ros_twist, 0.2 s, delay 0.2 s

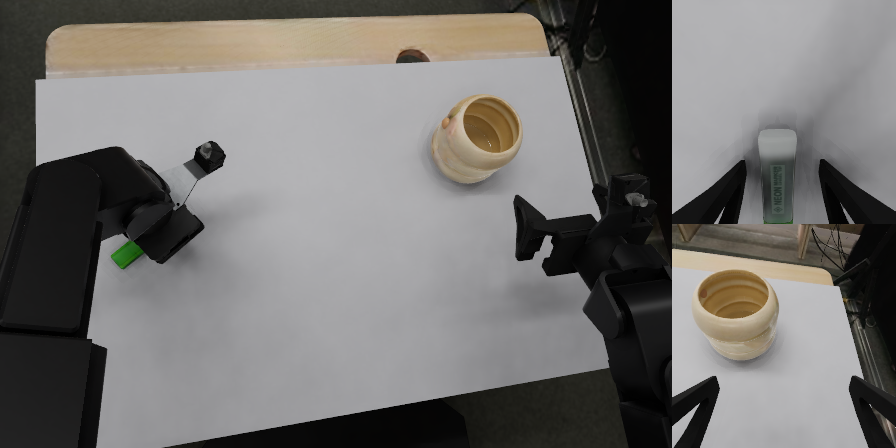R 603 -272 117, 83 -8 -55, 0 -99 14, 99. L 651 212 13, 3 -5 -100, -82 -58 0, 55. Base. Camera 504 96 609, 20 -17 -97, -15 -98 14

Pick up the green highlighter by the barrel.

right_twist: {linear: {x: 0.000, y: 0.000, z: 0.000}, angular: {x: 0.00, y: 0.00, z: 0.00}}
right_gripper: {position: 0.100}
left_twist: {linear: {x: 0.004, y: 0.002, z: 0.004}, angular: {x: 0.01, y: 0.00, z: 0.00}}
left_gripper: {position: 0.056}
cmd_vel: {linear: {x: 0.000, y: 0.000}, angular: {z: 0.00}}
